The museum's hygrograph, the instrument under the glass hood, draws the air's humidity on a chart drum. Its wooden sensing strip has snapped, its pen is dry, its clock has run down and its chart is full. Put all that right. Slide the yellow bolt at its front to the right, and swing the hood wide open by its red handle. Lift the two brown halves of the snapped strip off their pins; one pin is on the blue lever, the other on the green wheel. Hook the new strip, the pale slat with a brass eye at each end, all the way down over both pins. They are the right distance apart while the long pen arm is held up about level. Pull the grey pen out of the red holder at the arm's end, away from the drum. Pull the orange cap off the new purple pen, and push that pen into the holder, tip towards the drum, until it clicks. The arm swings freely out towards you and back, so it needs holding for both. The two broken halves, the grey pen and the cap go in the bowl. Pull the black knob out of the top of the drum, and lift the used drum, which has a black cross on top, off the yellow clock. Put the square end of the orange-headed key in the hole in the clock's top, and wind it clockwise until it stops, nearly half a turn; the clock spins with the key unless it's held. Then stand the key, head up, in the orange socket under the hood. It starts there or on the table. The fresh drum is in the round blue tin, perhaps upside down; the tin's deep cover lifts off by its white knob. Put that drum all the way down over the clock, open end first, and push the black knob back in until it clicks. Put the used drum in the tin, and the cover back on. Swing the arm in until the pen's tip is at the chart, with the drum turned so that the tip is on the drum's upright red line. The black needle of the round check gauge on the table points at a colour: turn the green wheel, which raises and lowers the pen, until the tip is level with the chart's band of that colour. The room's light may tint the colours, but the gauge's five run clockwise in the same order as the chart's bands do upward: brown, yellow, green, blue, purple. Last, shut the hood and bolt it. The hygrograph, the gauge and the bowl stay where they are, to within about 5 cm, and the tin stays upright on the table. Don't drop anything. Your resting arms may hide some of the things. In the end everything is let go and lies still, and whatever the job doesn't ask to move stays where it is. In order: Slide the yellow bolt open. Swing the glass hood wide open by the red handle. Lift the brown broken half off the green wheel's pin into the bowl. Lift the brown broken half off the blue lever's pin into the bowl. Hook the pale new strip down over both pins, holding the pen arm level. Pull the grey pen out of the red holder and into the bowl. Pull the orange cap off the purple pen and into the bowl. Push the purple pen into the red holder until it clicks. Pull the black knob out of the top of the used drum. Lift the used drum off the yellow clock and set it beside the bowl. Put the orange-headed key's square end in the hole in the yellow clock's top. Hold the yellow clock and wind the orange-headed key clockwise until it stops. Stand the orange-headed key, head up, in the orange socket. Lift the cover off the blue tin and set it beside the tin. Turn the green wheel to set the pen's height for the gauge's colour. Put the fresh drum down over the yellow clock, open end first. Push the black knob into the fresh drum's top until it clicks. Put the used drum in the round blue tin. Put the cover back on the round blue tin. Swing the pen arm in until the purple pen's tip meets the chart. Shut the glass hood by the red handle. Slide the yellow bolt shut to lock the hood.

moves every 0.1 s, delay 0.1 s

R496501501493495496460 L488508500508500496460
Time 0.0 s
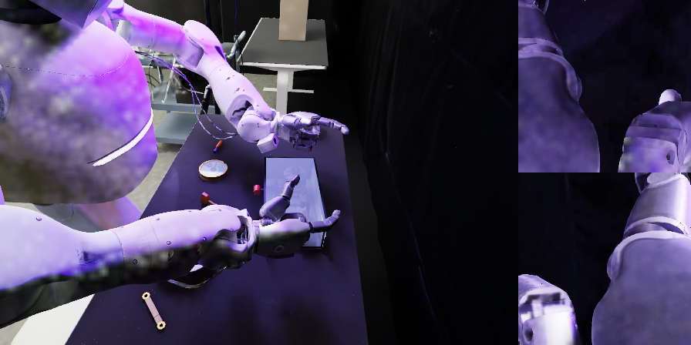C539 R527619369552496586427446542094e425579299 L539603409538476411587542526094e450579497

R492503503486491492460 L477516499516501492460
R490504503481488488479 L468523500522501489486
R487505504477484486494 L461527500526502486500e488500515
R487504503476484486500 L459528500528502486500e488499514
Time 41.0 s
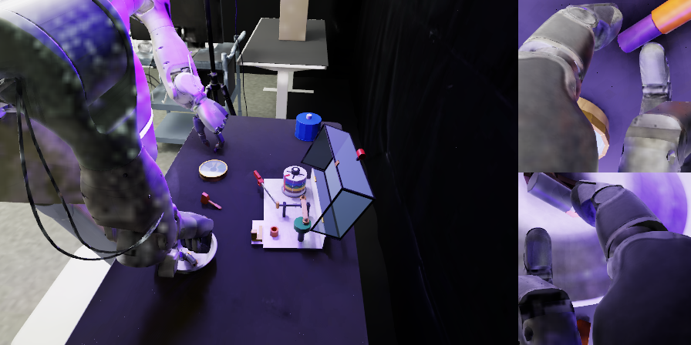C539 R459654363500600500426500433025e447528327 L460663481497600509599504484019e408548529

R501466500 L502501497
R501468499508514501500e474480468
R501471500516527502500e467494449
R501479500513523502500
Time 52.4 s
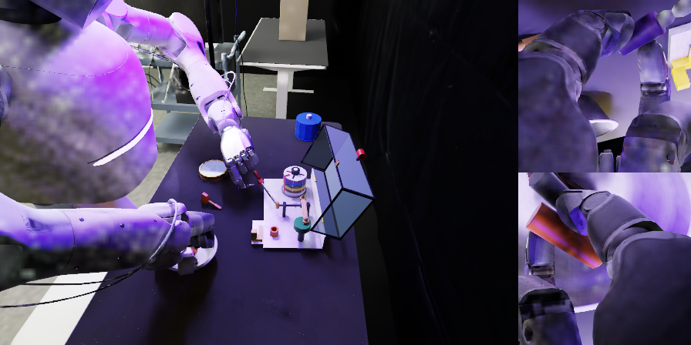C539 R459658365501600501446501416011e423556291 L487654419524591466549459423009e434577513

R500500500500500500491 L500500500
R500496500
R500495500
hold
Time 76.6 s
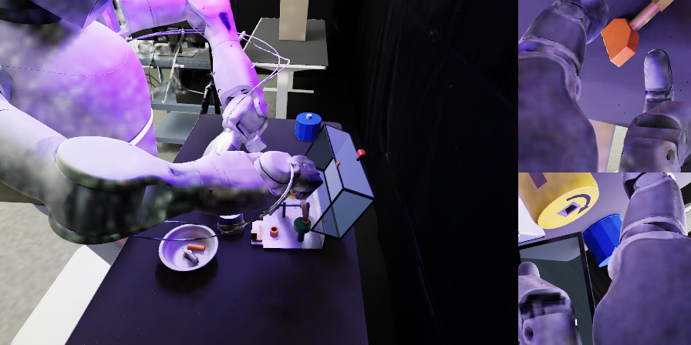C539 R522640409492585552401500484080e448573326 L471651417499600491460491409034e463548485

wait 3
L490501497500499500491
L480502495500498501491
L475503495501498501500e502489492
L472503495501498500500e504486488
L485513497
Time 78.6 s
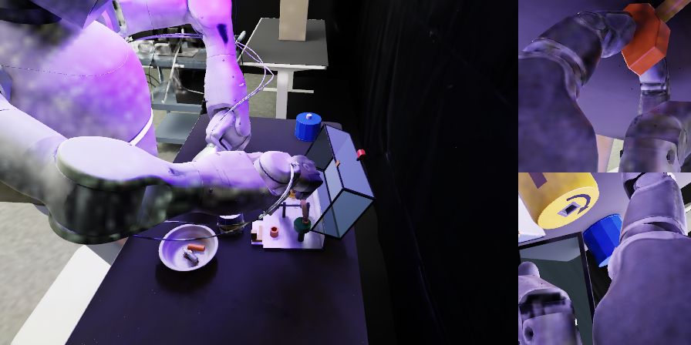C539 R522640409492585552401500484080e448573326 L460661414498600491463491408007e466548477

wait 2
L500491501
L500482501
L501483500
L501486500e500483496
L500492500e500488494
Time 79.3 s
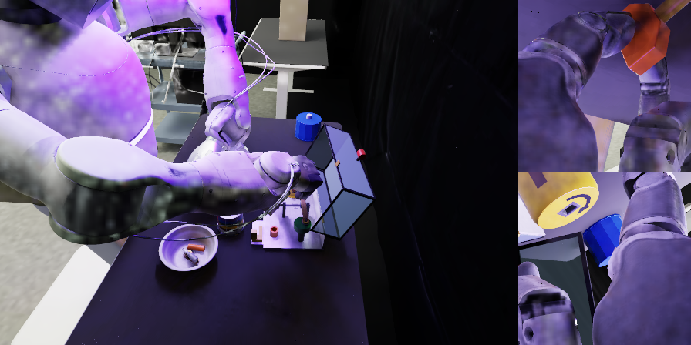C539 R522640409492585552401500484080e448573326 L460655414498600491463491408007e465544478

L500498499
hold
hold
L506496500498490500495
L512493501495481501495
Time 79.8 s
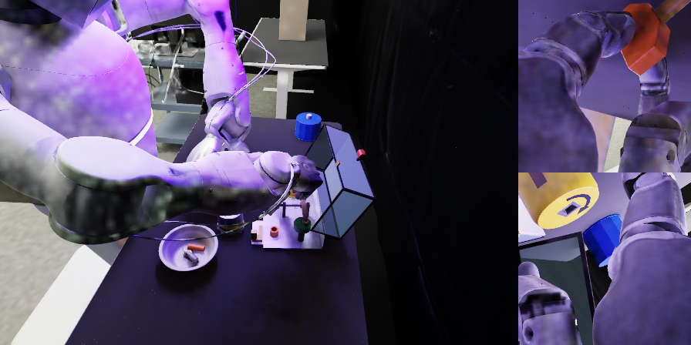C539 R522640409492585552401500484080e448573326 L461653414499599490468490406007e464542480

L518491502493474501495
L521489502493469500495
L522489503492468500495
L522489503492468500495
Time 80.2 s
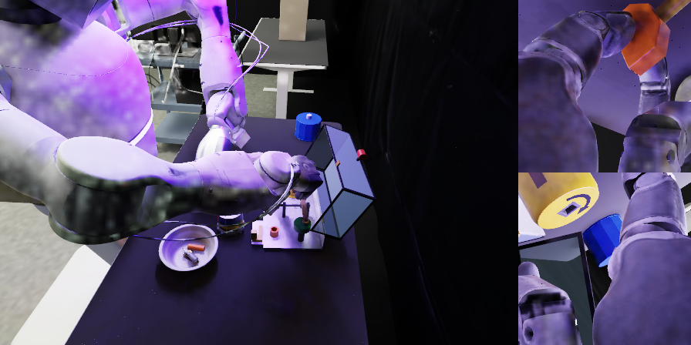C539 R522640409492585552401500484080e448573326 L469649415505598479511479403007e460542491

L522489503492467501495
L523488503492468501495
L523489503491468502495
L523489503490468502495
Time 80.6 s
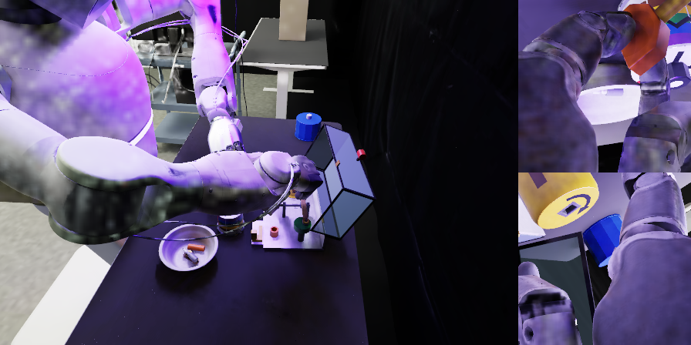C539 R522640409492585552401500484080e448573326 L479644416516595472556468424007e454545501

L525488504489469504495
L527488504488470505495
L529487505485472507495
L530487506482474509495e488518513
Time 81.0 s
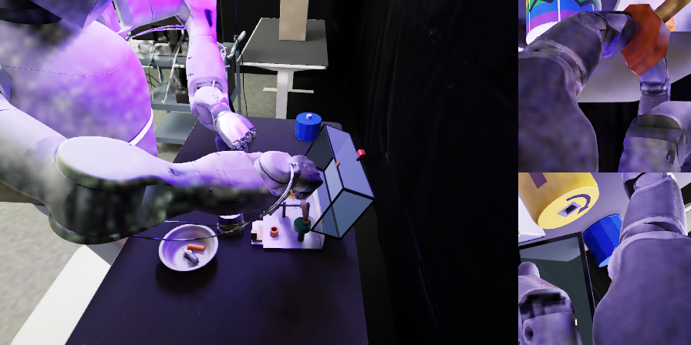C539 R522640409492585552401500484080e448573326 L491638418523590463585463464007e450550507

L534487507479478511495e487519513
L535488509476481512495
L535488509473487512495
L534489509471493512495
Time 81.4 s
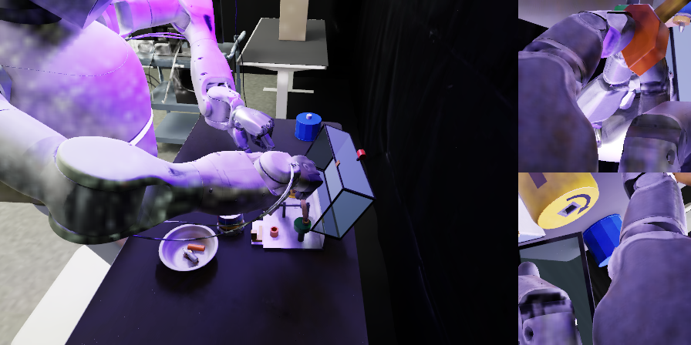C539 R522640409492585552401500484080e448573326 L506633421522576438597474502007e446557510

L534489510470496512495
L533490510470497512495
L530492509472498511495
L528494508473498511495
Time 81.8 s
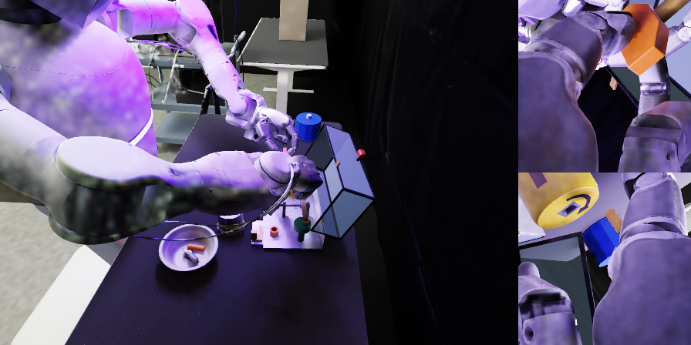C539 R522640409492585552401500484080e448573326 L521628425515544411599496515007e444567509

L518504504482499507495
L508513501491500503495e499524490
L502509500496500501495e497515496
L499503500
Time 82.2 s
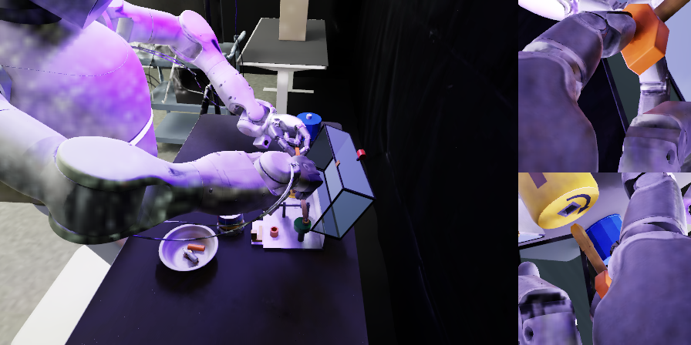C539 R522640409492585552401500484080e448573326 L526630426514528405599505516007e445575505

hold
hold
L500503500502501501495
L499506499503501502495
L499507499
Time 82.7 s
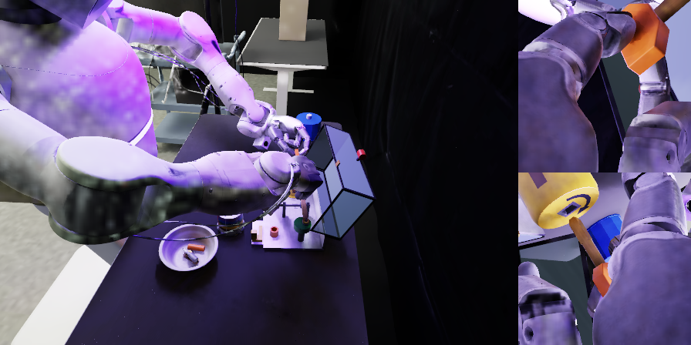C539 R522640409492585552401500484080e448573326 L526632426513530406599506515007e445576505

L499507500
L500509500e495513498
L500512499e495516496
L499511500
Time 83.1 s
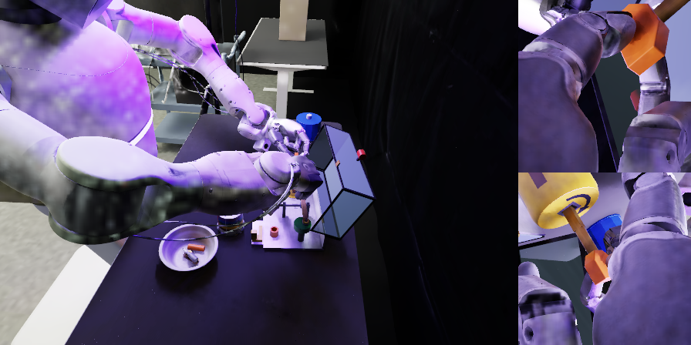C539 R522640409492585552401500484080e448573326 L526636426513530406599506515007e444578504

L499506499
L499503500
L500501500
hold
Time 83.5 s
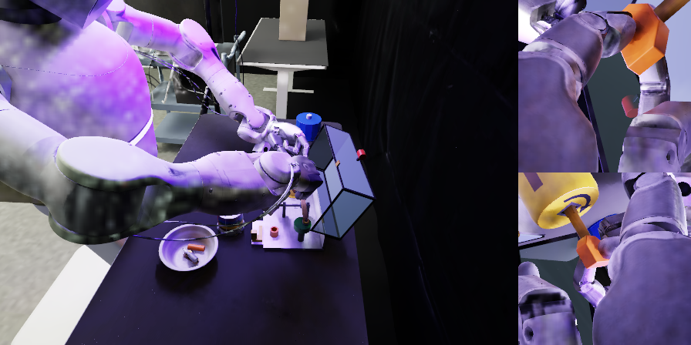C539 R522640409492585552401500484080e448573326 L526637426513530406599506515007e444580503

hold
hold
R500500500500500500461 L499500500500500500540
R500500500500500500461 L499500500500500500540
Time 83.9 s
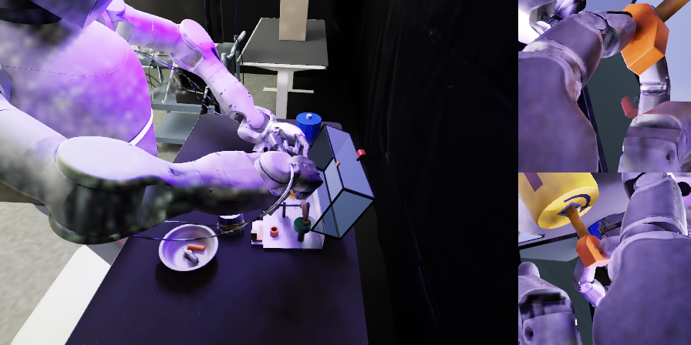C539 R522640409492585552401500484056e448573326 L526637426513530406599506515018e444580503

R500500500500500500488 L500500500500500500540
L500500500500500500533
L500500500500500500521
L500500500500500500508
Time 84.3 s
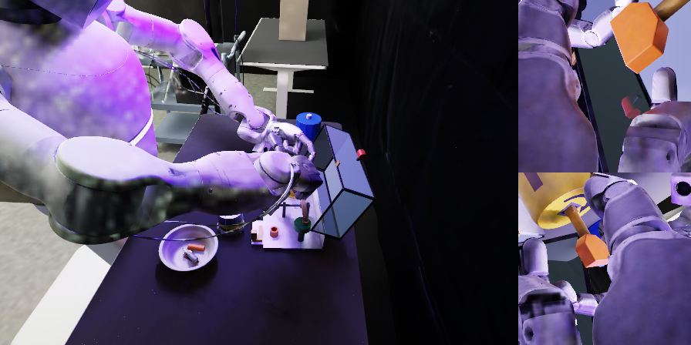C539 R522640409492585552401500484040e448573326 L526637426513530406599506515071e444580503

hold
hold
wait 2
L495499505501500499500
L490498511502499499500
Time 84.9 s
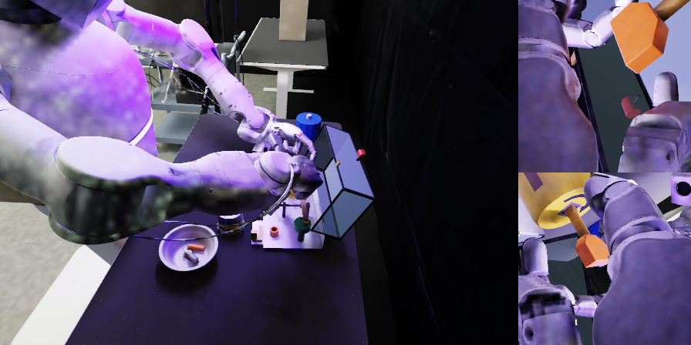C539 R522640409492585552401500484040e448573326 L525637427513531406599506515072e443579504

R501489508500506500500 L492508511512495494500
R502478516500512499500 L495518508522492489500
R504476525500517499500 L497521506525491488500
R504479531500521499500 L499523506526490487500e504497498
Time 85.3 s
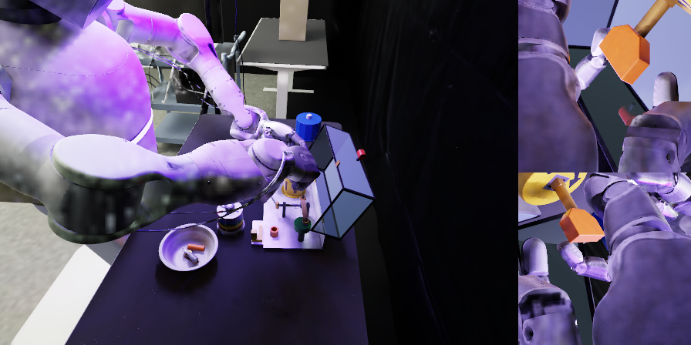C539 R523634415501585552400501501040e448572327 L522644431527553420596487524072e443577506

R502488527501516499500 L502523500521492489500e507505491
R501497519501511499500 L505525495517494492500
R500501509500506500500 L508519491509497495500
R500500503e503493504 L510512488
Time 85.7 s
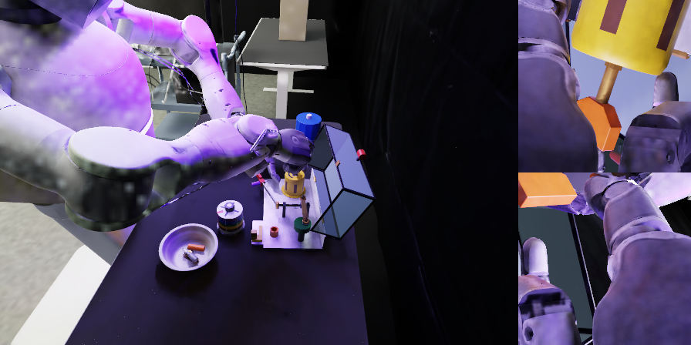C539 R524631424512585552402502519040e450572332 L524653430542567438591468527072e446578502

Re503492501 L505507493e497513494
L501502497e495508501
L500502502
hold
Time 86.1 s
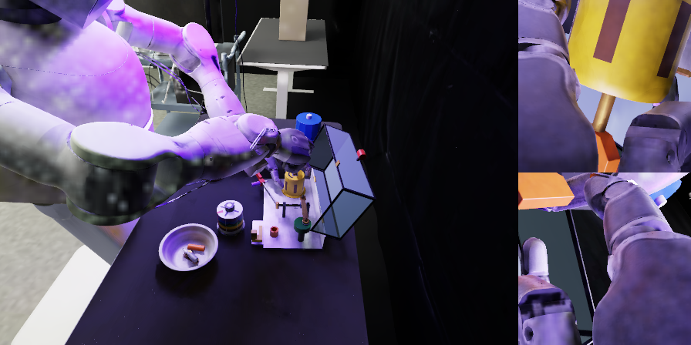C539 R524631424512585552402502519040e450571332 L526655428542566438591468527072e446582500

hold
hold
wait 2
L500500500500500500473
L500500500500500500473
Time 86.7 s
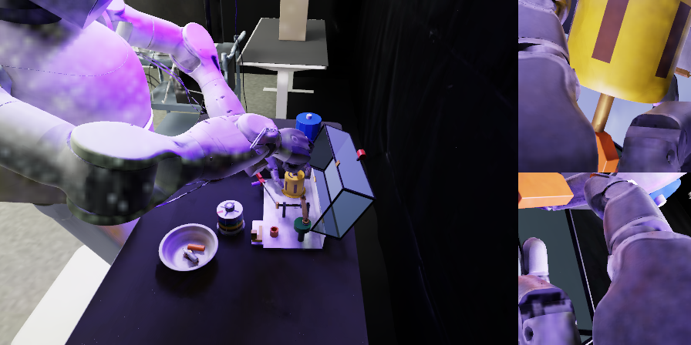C539 R524631424512585552402502519040e450571332 L526655428542567438591468527062e446582500

L500500500500500500487
L500500500500500500487
L500500500500500500487
R499507499
R499514499
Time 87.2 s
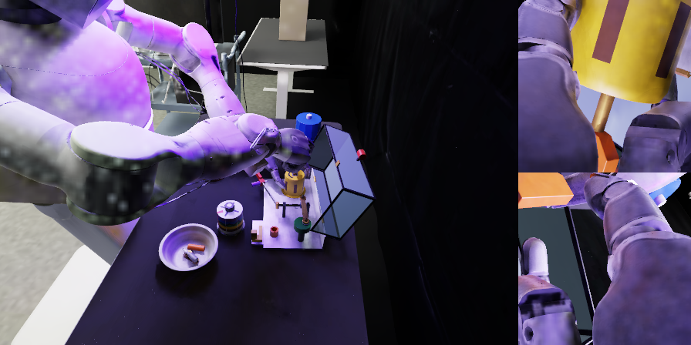C539 R524632424512585552402502519040e450572333 L526655428542567438591468527062e446582500

R498514499
R496512499 Le493507503
R493507497 Le491509504
R490502495e501492493
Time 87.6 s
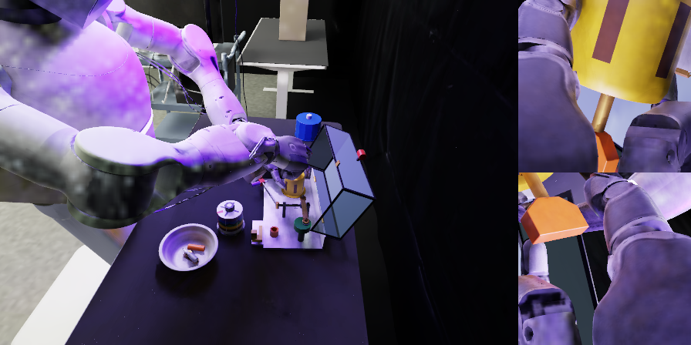C539 R522636423512585552402502519040e450573332 L526655428542567438591468527062e445583500

R490501496e502489494
R490500498
R489500503
R490500506 Le491509503
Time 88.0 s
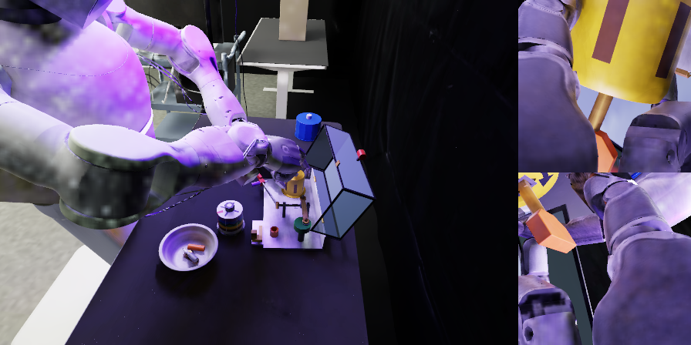C539 R518636422512585552402502520040e450571331 L526655428542567438591468527062e443584501

R492501509 Le490510503
R495501511e505492509
R497500508e504492507
R498499503
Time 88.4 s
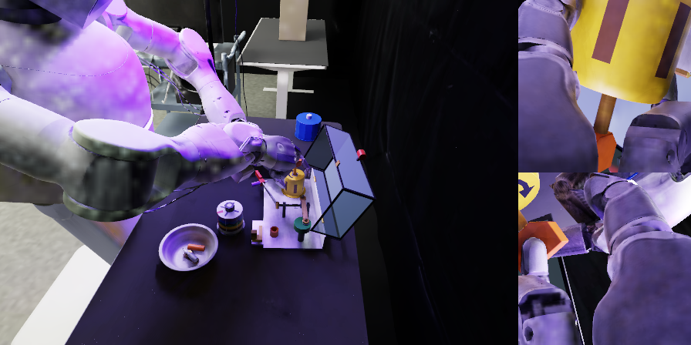C539 R516637425512585551402502520040e451569332 L526655428542567438591468527062e441586501

R498500502
R499500502
R499500502
R498500502
R498500502
R499500502
R499500503
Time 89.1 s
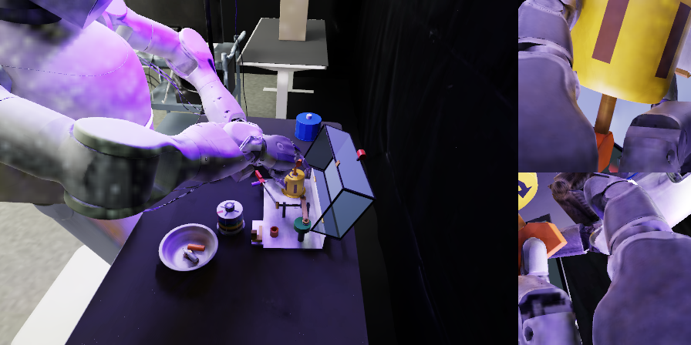C539 R516637425512585551402502520040e451569333 L526655428542567438591468527062e442586501

R499500504
R499500505
R499500505
R500500506e504491507
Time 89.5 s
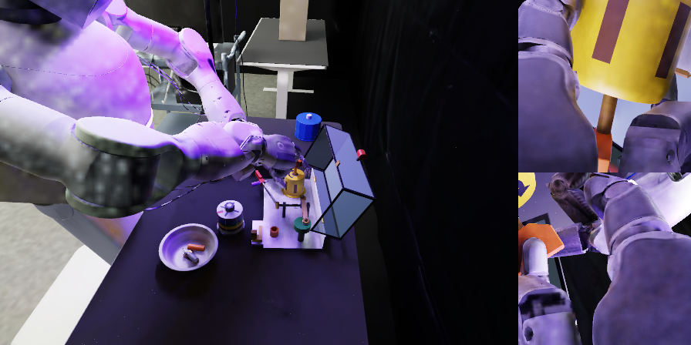C539 R516637426512585551402502520040e451569334 L526655428542567438591468527062e442586501

R500500500
R500500500500500500500
hold
R499500500
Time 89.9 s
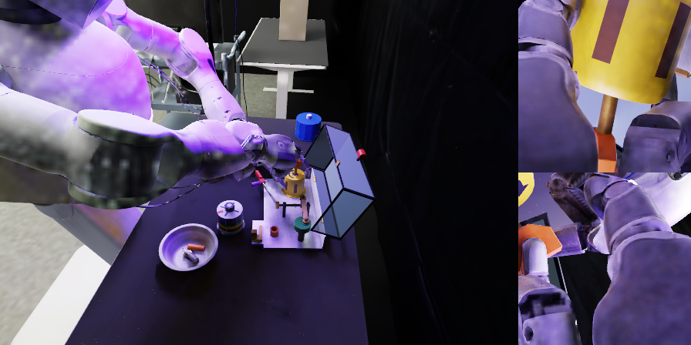C539 R516637427512585551402502520040e452567335 L526655428542567438591468527062e441586501

R498499500
hold
hold
hold
